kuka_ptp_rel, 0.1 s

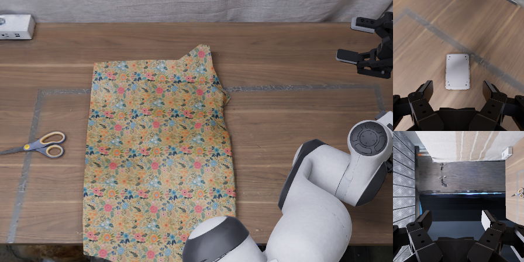R joints -43 -5 13 -121 84 76 -72, 521 -240 537, 25 97 0, -1 1 -100, 75. L joints -72 60 24 -73 -40 156 -23, 505 -440 94, 30 -40 -87, -81 -59 0, 75. Camera 35 32 1146, 46 -1 -89, -1 -100 0

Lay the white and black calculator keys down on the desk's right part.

R: GRIP(74.8)
